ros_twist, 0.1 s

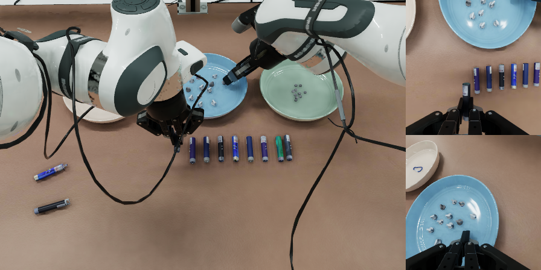R 702 -82 30, 10 58 -81, 76 -57 -32, 3. L 497 38 84, 1 -13 -99, -5 -99 13, 12. Camera -8 -2 854, 55 -1 -83, -1 -100 1

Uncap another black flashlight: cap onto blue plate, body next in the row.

right_twist: {linear: {x: 0.002, y: -0.001, z: 0.004}, angular: {x: 0.00, y: 0.00, z: 0.00}}
right_gripper: {position: 0.000}
left_twist: {linear: {x: 0.007, y: -0.004, z: -0.073}, angular: {x: 0.10, y: 0.03, z: 0.02}}
left_gripper: {position: 0.000}
